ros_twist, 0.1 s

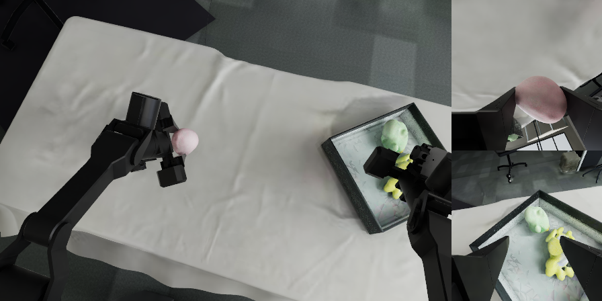R 585 -335 146, 77 -3 -64, -12 -99 -10, 69. L 510 176 95, 43 -28 -86, 84 48 26, 53. Camera 269 -3 844, 32 8 -94, 25 -97 0

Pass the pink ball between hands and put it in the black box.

right_twist: {linear: {x: -0.030, y: 0.285, z: 0.009}, angular: {x: 0.50, y: -0.57, z: 0.25}}
right_gripper: {position: 0.086}
left_twist: {linear: {x: -0.039, y: -0.136, z: 0.098}, angular: {x: 0.33, y: -0.28, z: -1.13}}
left_gripper: {position: 0.012}
